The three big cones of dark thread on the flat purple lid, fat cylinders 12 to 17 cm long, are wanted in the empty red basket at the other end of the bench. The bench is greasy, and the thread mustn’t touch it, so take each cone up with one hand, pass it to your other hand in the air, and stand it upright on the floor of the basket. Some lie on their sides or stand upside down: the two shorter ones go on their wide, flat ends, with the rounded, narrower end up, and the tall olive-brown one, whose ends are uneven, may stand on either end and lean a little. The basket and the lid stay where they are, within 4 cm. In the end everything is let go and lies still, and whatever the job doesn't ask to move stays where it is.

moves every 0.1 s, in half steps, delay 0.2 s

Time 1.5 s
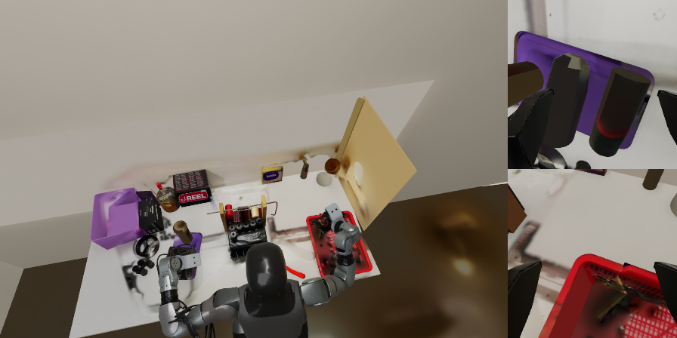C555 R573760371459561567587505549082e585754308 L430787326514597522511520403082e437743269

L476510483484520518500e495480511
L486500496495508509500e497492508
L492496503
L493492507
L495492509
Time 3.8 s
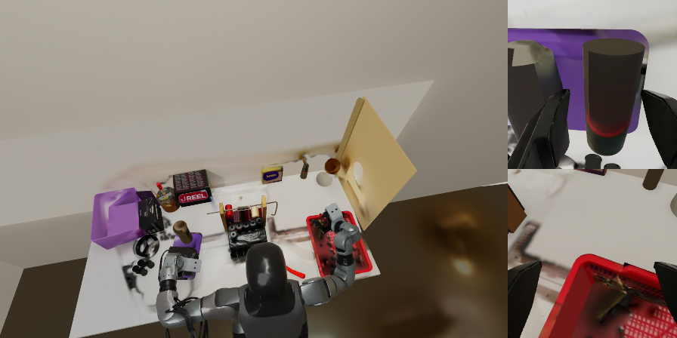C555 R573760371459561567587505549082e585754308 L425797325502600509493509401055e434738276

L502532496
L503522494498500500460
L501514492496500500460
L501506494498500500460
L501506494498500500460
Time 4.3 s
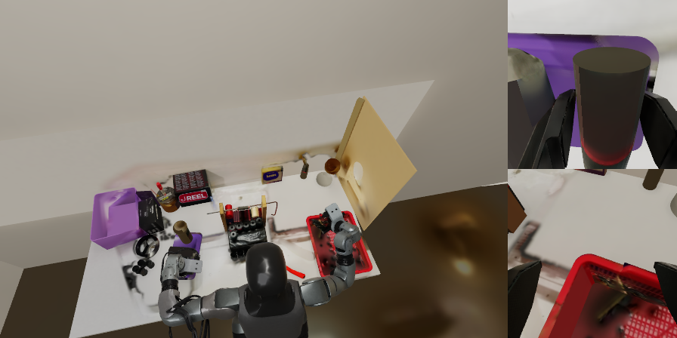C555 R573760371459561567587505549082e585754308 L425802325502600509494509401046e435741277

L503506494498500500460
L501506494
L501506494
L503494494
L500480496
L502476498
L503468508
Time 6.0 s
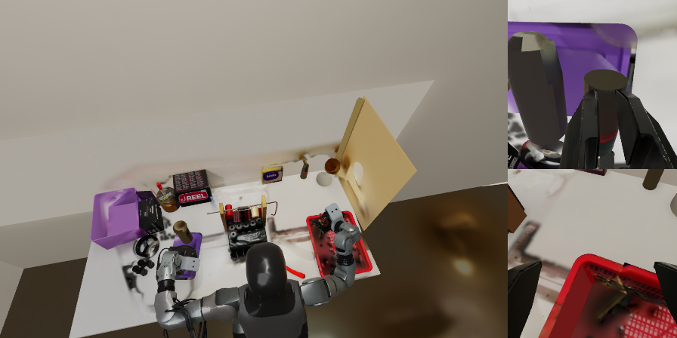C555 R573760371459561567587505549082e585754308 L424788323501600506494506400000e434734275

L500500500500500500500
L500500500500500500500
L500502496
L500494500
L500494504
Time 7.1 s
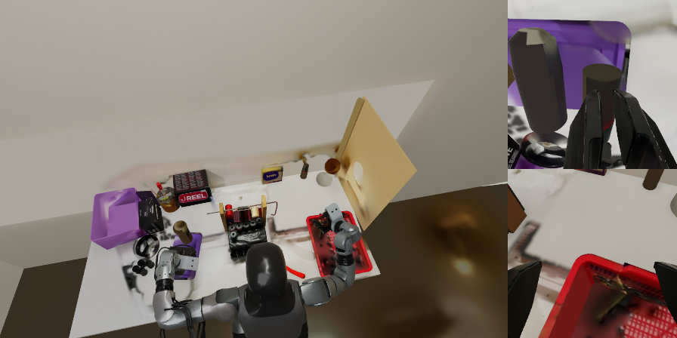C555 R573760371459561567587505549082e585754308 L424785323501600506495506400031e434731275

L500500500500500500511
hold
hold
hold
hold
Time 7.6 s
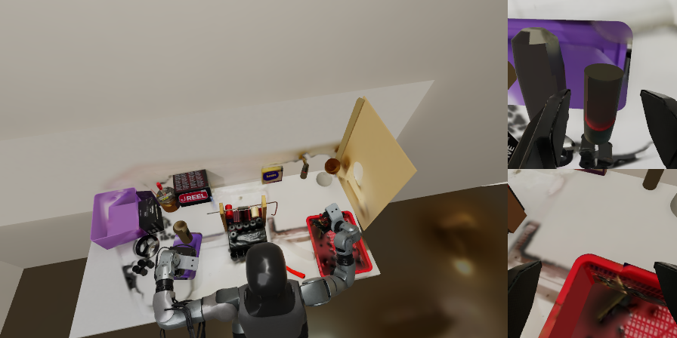C555 R573760371459561567587505549082e585754308 L424785323501600506495506400054e434731275

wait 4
L492508501500500502500
L484516502501500506500
L475524503501500508500
L474526501501502510500
L472526501501502510500
L472528497501500510500
L472526499501500510500
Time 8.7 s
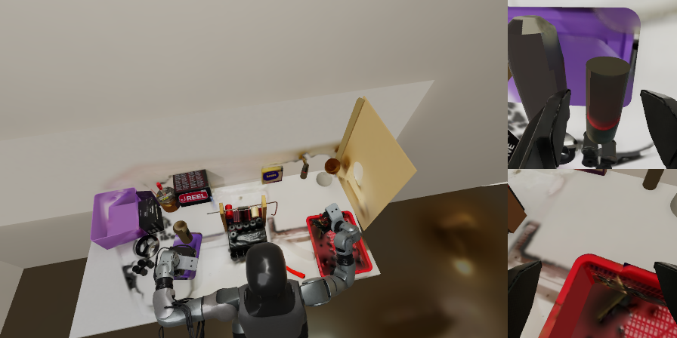C555 R573760371459561567587505549082e585754308 L421789324496600507493507400054e434731277

L478528497501500508500
L480530498499500506500
L482534498499500506500e498506514
L481538494497500506500
L481536492497500506500
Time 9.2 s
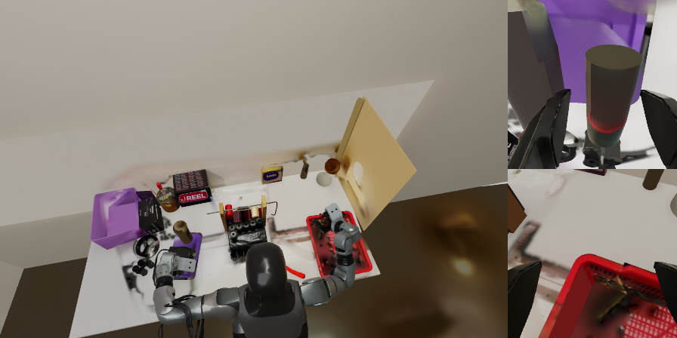C555 R573760371459561567587505549082e585754308 L416796325490599510492509401054e434733279

L483536492
L487532490496500504500
L489528493
L493518493498500504460
L494508495498500502460
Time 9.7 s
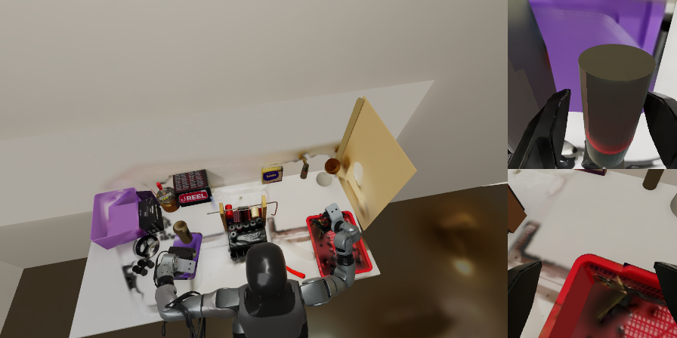C555 R573760371459561567587505549082e585754308 L414801325488599509491508401054e434736281

L496502498500500502460
L496504496498500500460
L496502496500500500460
L496504496
L498502496
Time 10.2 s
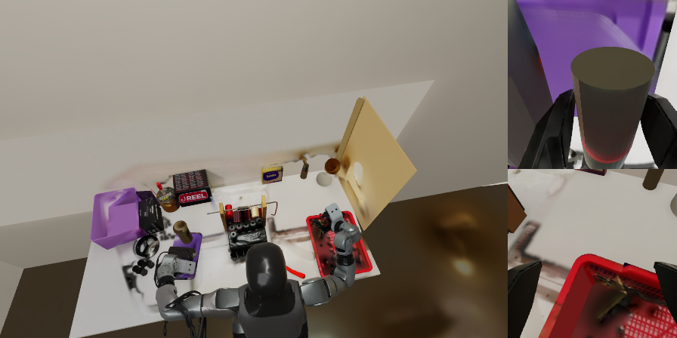C555 R573760371459561567587505549082e585754308 L414802325488599509491508401046e434737281

L500490496
L500478496
L502474502
L504468515
L502464514
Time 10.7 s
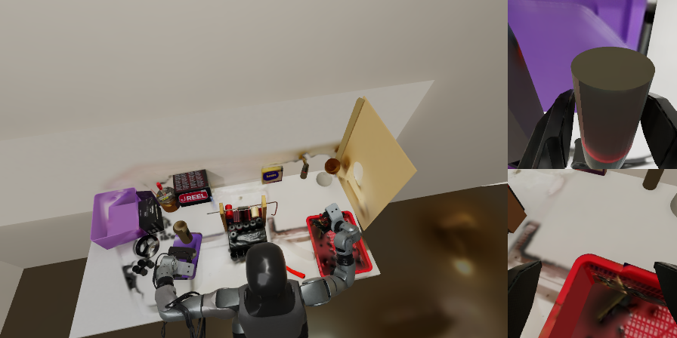C555 R573760371459561567587505549082e585754308 L413801323487599506491505401046e434734280

L503460512
L506458515
L506458515506500499490
L506458517506502499490
L505456523508502499490
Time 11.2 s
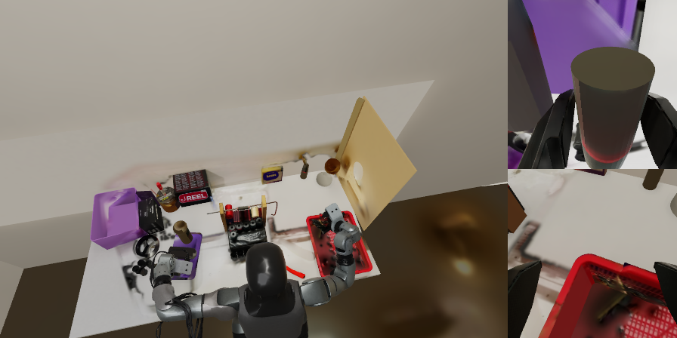C555 R573760371459561567587505549082e585754308 L412794322486599505492504400046e434729279

L506456521508502499490
L506456517508502499490
L505456513506502499490
L503456512506502501490
L501460512506502501490
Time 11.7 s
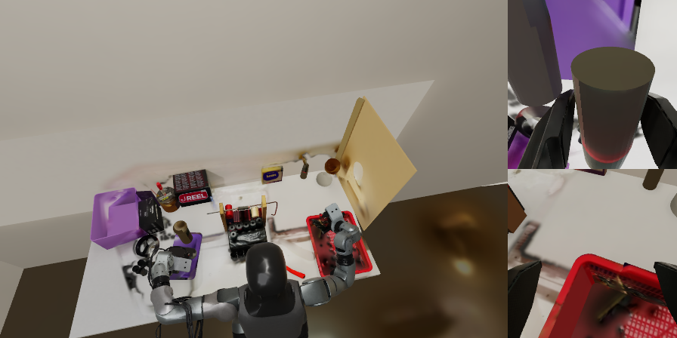C555 R573760371459561567587505549082e585754308 L412786323487599507493506400046e434728278

L501462510
L501460508
L503460506
L503460506
L503460508506504499490
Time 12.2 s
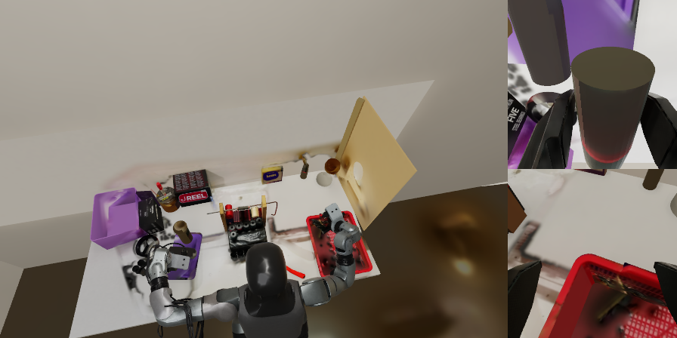C555 R573760371459561567587505549082e585754308 L412779324486599508493507400046e434728276

L505462507506504499490
L503462506506502499490e502484498
L503460508506502499490e502480500
L505458511506502499490
L504452517510502499490
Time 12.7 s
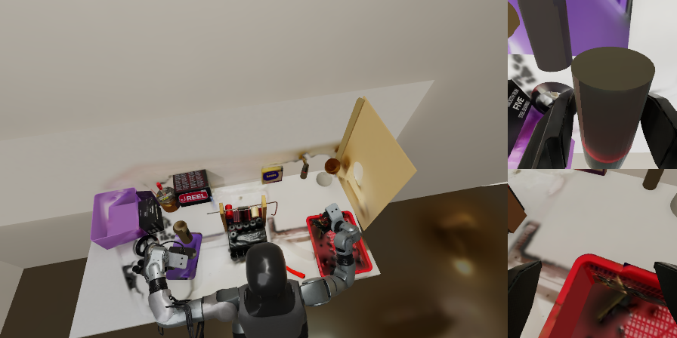C555 R573760371459561567587505549082e585754308 L412772323485599507492506401046e434727275

L505456511506502499490
L503460508506502499490
L503472508506502499490
L503484506506502499490
L503492506
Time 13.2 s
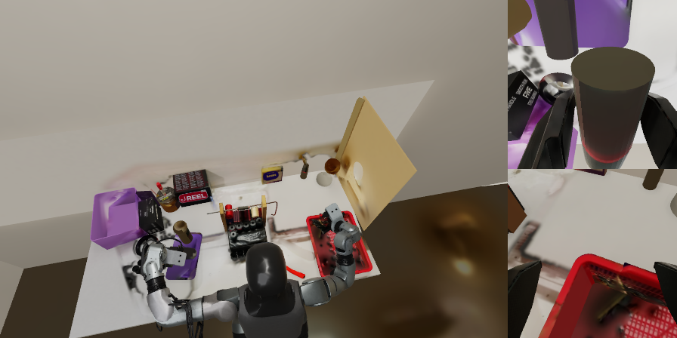C555 R573760371459561567587505549082e585754308 L412765324485598509492508401046e434725276

L505494507e502490500
L505494507e502490500
L505492511504502498490
L503490512506502499490
hold
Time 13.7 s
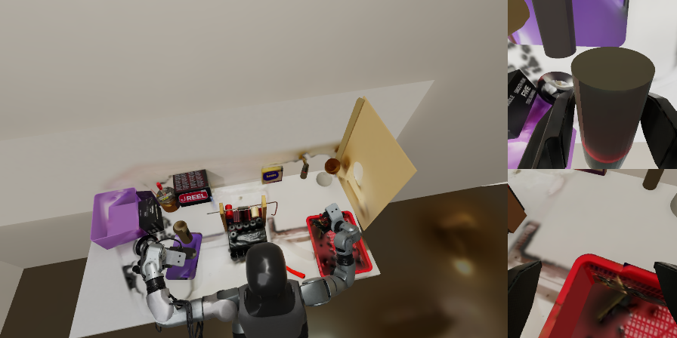C555 R573760371459561567587505549082e585754308 L412764324485598511492510401046e434725276

L500504498
hold
hold
hold
hold
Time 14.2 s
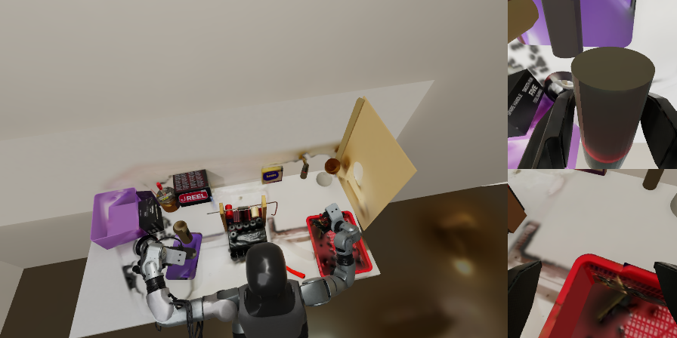C555 R573760371459561567587505549082e585754308 L412764325486598511491510401046e434725276

L502502500500504500490e500502498
L510506501502510500490e499508494
L524512503504522500490e499518488
L538522504508532499490e500530482
L555530512510546499490e500542484
L575538517514558498490e502552486
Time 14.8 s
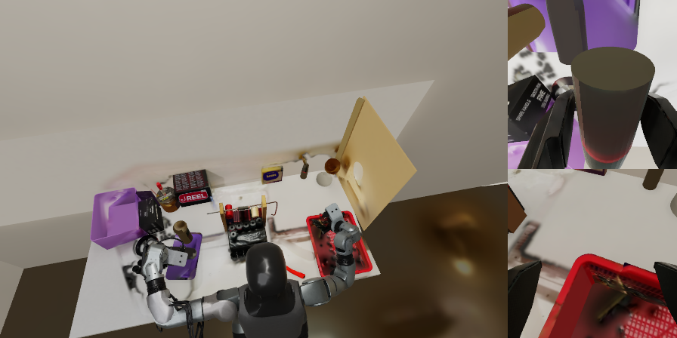C555 R573760371459561567587505549082e585754308 L416765326489598517482515403046e434728274

L598540525518570498490e503562492
L623536530522580499490e506568503
L645528537530590501490e510576515
L663518535536598504490e515578528
L678502530543604507490e520574540
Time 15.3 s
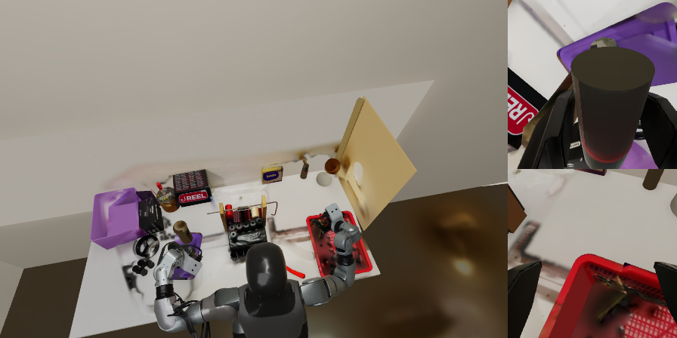C555 R573760371459561567587505549082e585754308 L438771334506592539438534429046e436741274

L683490519549604510490e524568551
L681478505555602512490e527562560
L668470491557598515490e531552564
L651468479556590517490e531540566
L630470471554580518490e531528562
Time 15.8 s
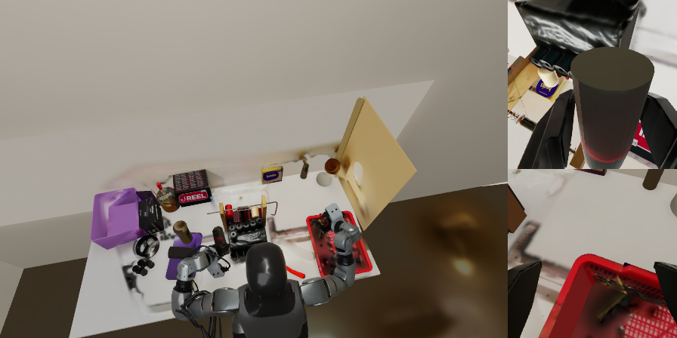C555 R573760371459561567587505549082e585754308 L477765340540572557410544508046e441756285

L605476466549566516490e528520554
L578482469539550512490e523514541
L549492477523532509490e515508526
L524500487511516505490e506502515
L511504493502506502490
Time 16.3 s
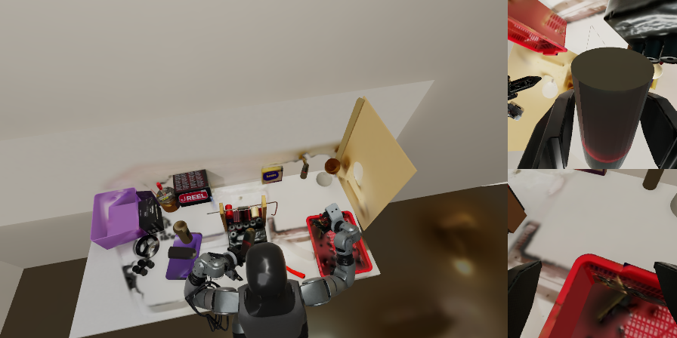C555 R573760371459561567587505549082e585754308 L498758335560556557423524559046e446761295

L506502497
L506502499
L504502498
L504502498
L504500498
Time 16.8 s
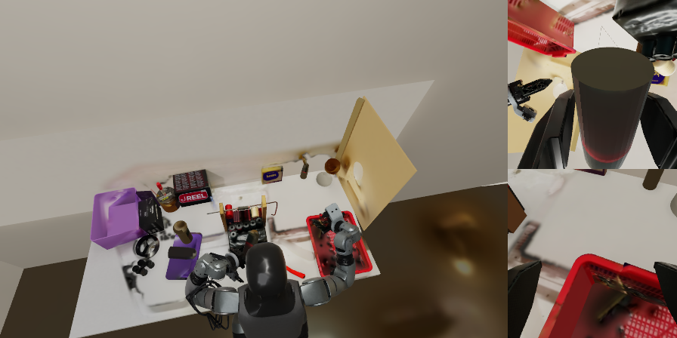C555 R573760371459561567587505549082e585754308 L499759334561556556424522560046e446762296

hold
hold
R492502501500496502500e500500502
R466506500495484507500e495500507
R428510498492468517500e492500515
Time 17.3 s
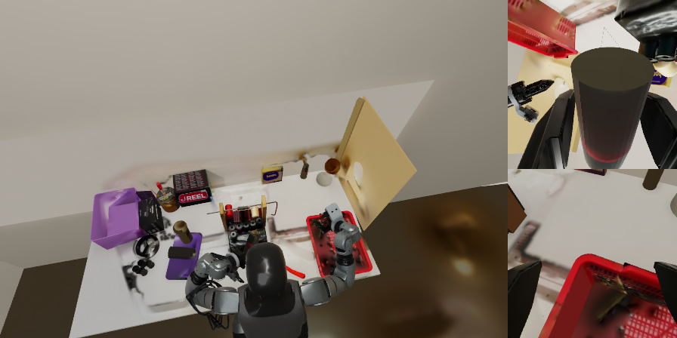C555 R573760371459561567587505549082e584754308 L500759334561556556424522561046e447762296

R392512492487452527500e487500523
R364510478482440534500e483498528
R347502462479430540500e480496534
R339492445477422544500e478496536
R345478432475420545500e476494537
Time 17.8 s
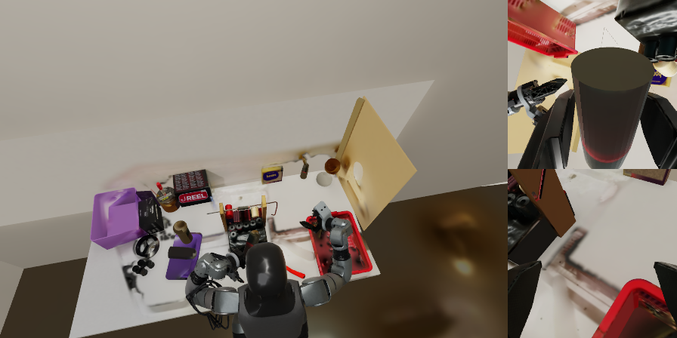C555 R551761369429556543563525573082e582753313 L500759334561556556424522561046e447762296

R356468421474422547500e473492539
R377458415472426547500e474490535
R397450416473432545500e474490531
R420448424475442541500e476488530
R441450437478452536500e479490524
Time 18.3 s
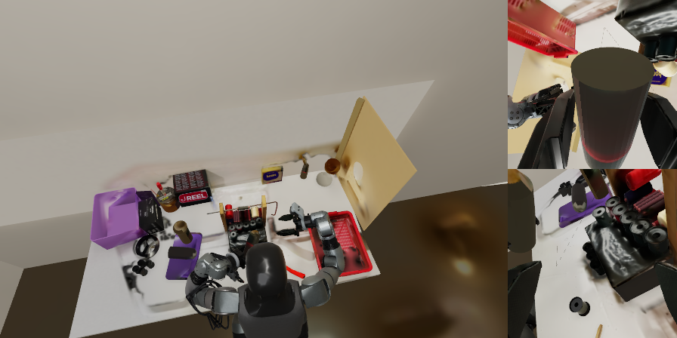C555 R521755354405529487505551586082e577752320 L500759334561556556424522561046e447762296

R459458451483464528500e484492518
R473468469488476519500e488494513
R486480482495488511500e493496507
R493486493499494506500
R496488498
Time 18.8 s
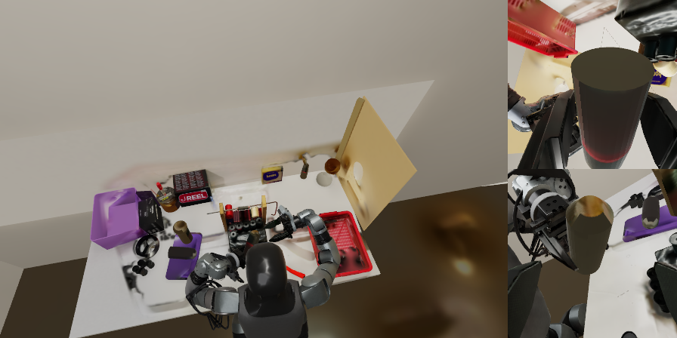C555 R513748345408511463476559577082e574750324 L500759334561556556424522561046e447762296

R496490498
R498490498
R498490498
R498492500
R498494500
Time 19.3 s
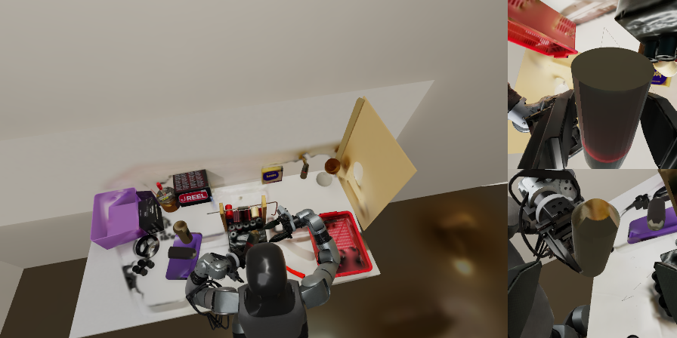C555 R512748345408510462475559577082e573750324 L500759334561556556424522561046e447762296

hold
hold
hold
R492500497 L504500502
R486500496498500500500 L508500503
R483500494 L509500505
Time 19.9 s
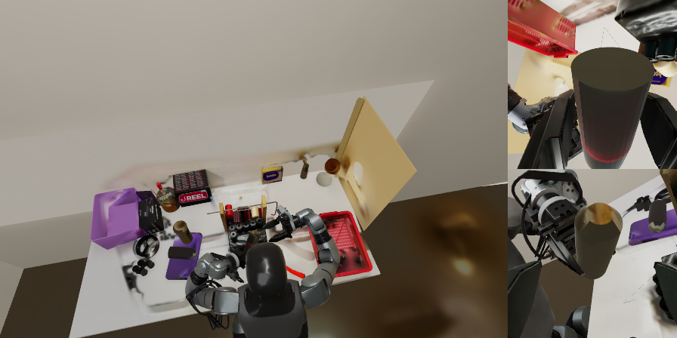C555 R512747345408509462474558577082e573750325 L500759334561556556424522561046e446761297

R483502494 L510500503e491490505
R483502492e502494502 L508500503e492488503
R487500494e506490503 L506500503
R487502492 L508498503
R487502492498498502500 L506500503
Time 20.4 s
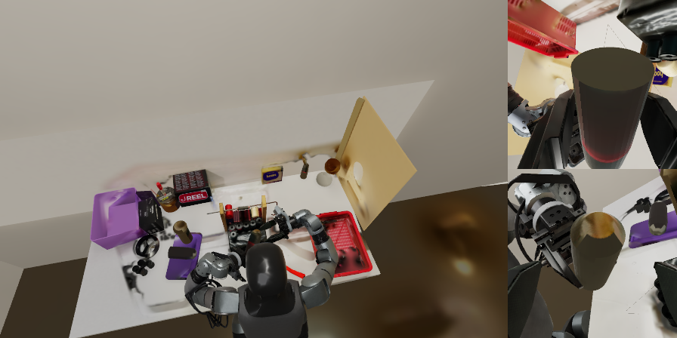C555 R509747344408509462475559577082e572750325 L502758335561556556424522561046e446760298

R489502495 L506500503
R489502495 L506500503
R491502495 L506500503
R489502493 L504500502
R489502493 L504500502
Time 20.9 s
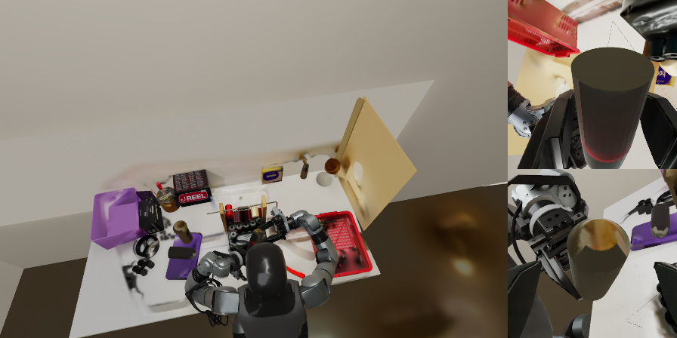C555 R506747343408508462474559576082e572750325 L503758335561556555424522561046e446760299

R489502493e500494502 L504500502
R491502495e502494502 L506500503
R489502493 L506500503
R489502493 L506498503
R489502493 L504498502e496492504
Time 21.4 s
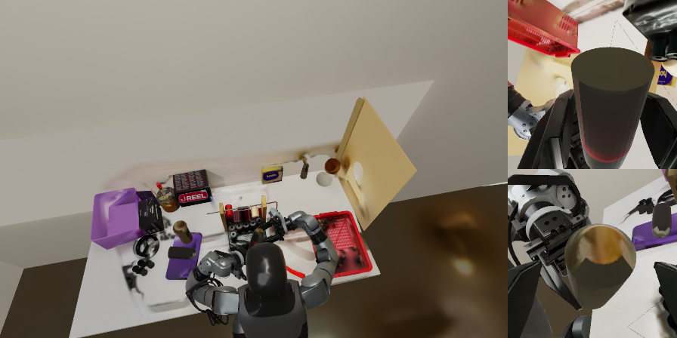C555 R504747342408508462474560576082e571750326 L504758336561556555424522561046e447760300

R493500493
R496502496498498500460
R498502498498498500460
R498502498498498500460
R500502498498498500460
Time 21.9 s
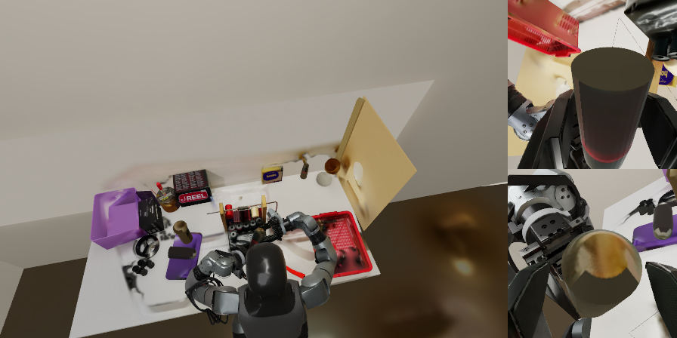C555 R503747341408508462474559576049e571750326 L505758336561556555424523561046e446759301

R500502500500500498460
R500502500500500498460
R500502500500500498460
hold
hold
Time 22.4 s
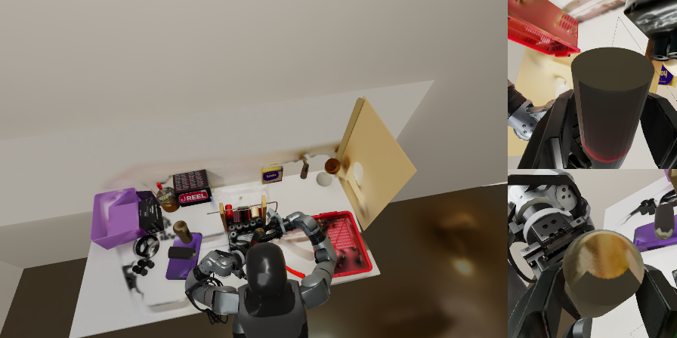C555 R503747341408508461473559576045e571750326 L505758336561556556424523561046e446759301

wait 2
L500500500502502500537
L500500500502502502537
L500502500500500502530
R500496500 L500502500498498502510
R500496500
R500496500
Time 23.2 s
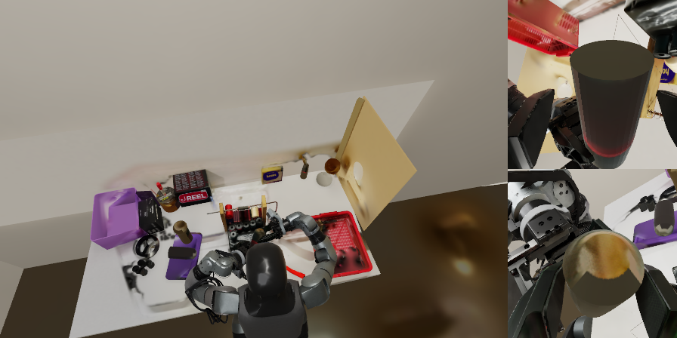C555 R503748341408510461474560575045e571750326 L505758336561556556424522561081e446759301

hold
hold
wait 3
R507502507500504502490e504502496
R525504527502516500490e514504487
R552510554504532498490e529506477
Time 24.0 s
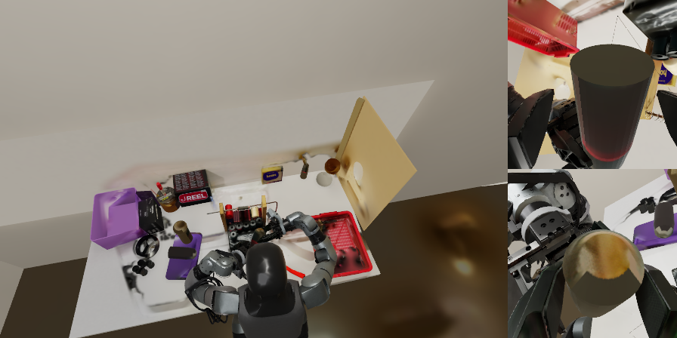C555 R503748341408509462474560576045e572751325 L505758336560557556424521561081e446759301

R585516580509550495490e542506465
R620522594511564489490e552504452
R648522595514572483490e557498442
R671518586519574476490e557490438
R685510570522572470490e554484436
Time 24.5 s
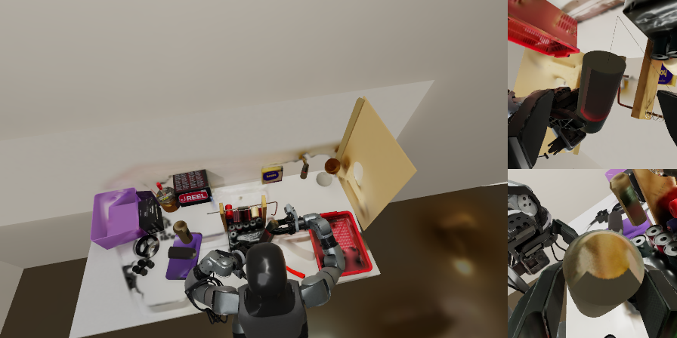C555 R527753358402517504513556582045e581751315 L505758336561557556424522561081e446759301

R688502550520568466490e547478439
R675490532518562464490e541474444
R653482518516552466490e532472453
R620480508513538471490e522476464
R578482503510524481490e515482478
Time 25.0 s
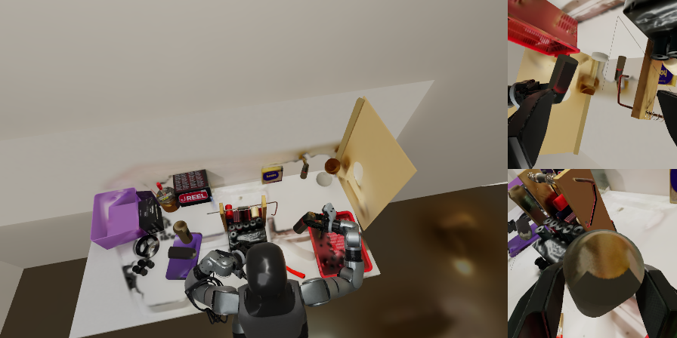C555 R564754366421536549561537570045e590748304 L505758336561557556424522561081e446759301

R542490501503512488490e507490491
R518498500501506494490
R510502501
R508502501
R506504499
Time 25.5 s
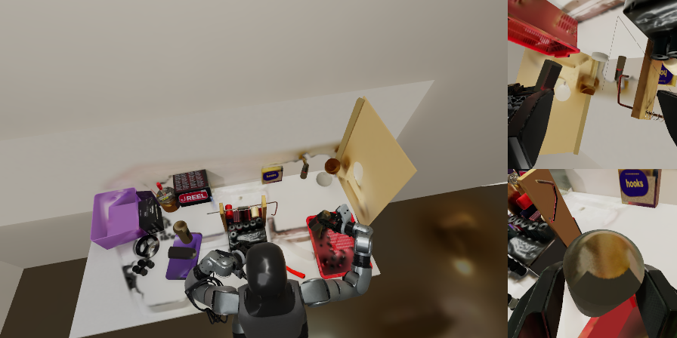C555 R570752367427538556568531567045e592746300 L505758336561557556424522561081e446759301

R506504501
R504502500
R504502498
hold
hold
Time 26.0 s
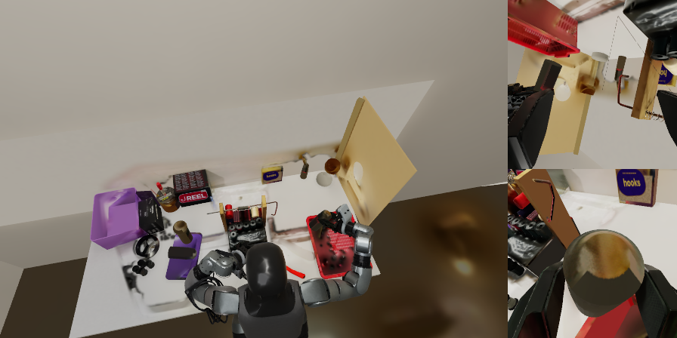C555 R571752367428539557568531566045e592746300 L505758336561557556424522561081e446759301

R511510505500504496490e498504498
R535534514502516486490e497514494
R564566521503528470490e492526485
R588592520503538460490e488536479
R599594513503538454490e487536474
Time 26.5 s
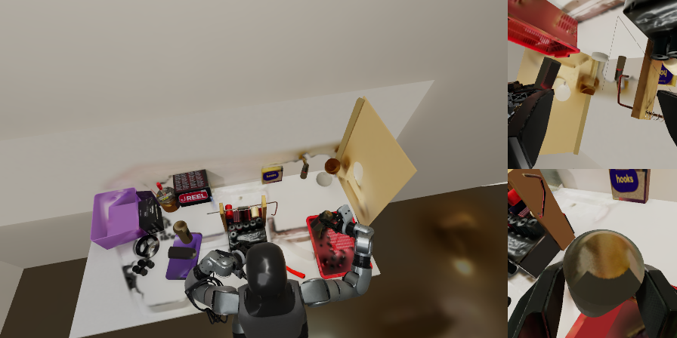C555 R576757368435544562575526561045e591747299 L505758336561557556424522561081e446759301

R592580504503532454490e487530476
R564554499502522466490e490520485
R534526500502510482490e495512491
R514508502501504492490
R504502500
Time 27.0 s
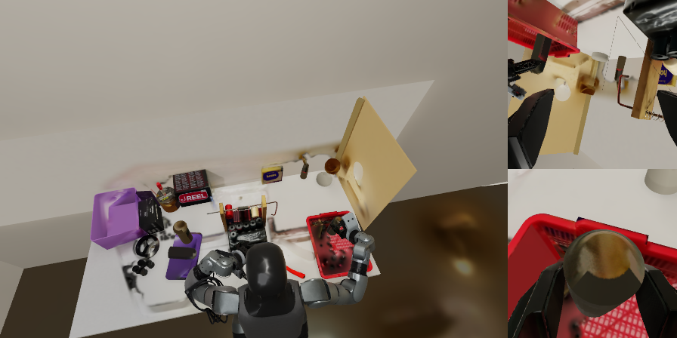C555 R591773369462558572590504544045e589753295 L505758336561557556424522561081e446759301

hold
hold
hold
hold
hold
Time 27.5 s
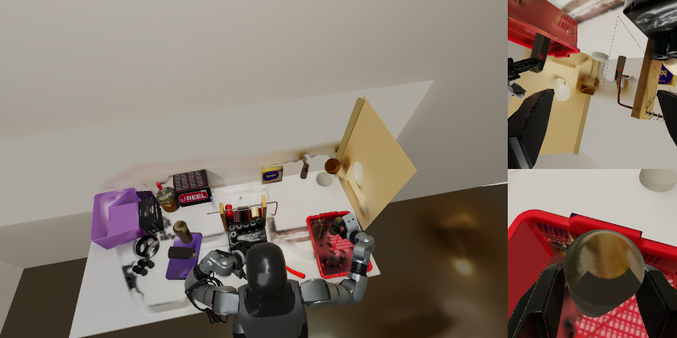C555 R592773369463558573590503544045e589753295 L505758336561557556424522561081e446759301

hold
L489504511498492498500e499504492
L453516539492466499500e489502473
L395532575486428500500e478496449
L332542598483396504500e470486432
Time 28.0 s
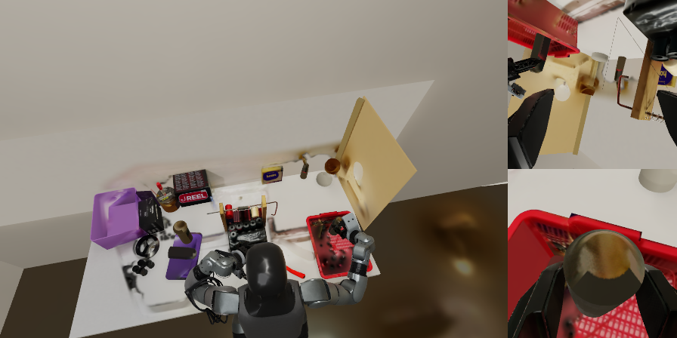C555 R592773369463558573590502543045e589753295 L503759337558558557421523557081e445758298

L276542593489378511500e467476422
L237530568497372522500e469464422
L224510535506380533500e472456426
L244484507514398540500e479454441
L294464492518422540500e485458456
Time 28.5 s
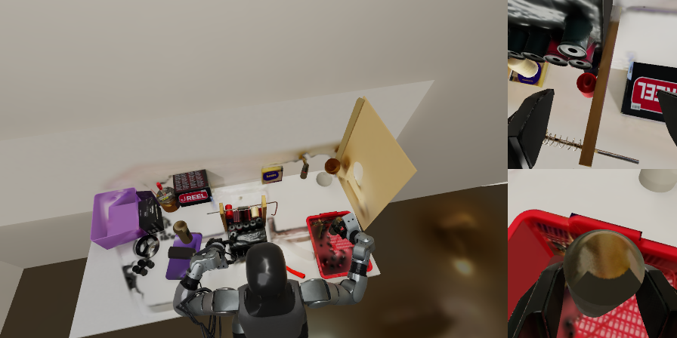C555 R592773369463558573590503543045e589753295 L456771352491569572404513475081e439754284

L360460490516450532500e491470475
L430468498512476517500e495486489
L472480501507490507500
L488488501504496504500
L490492499
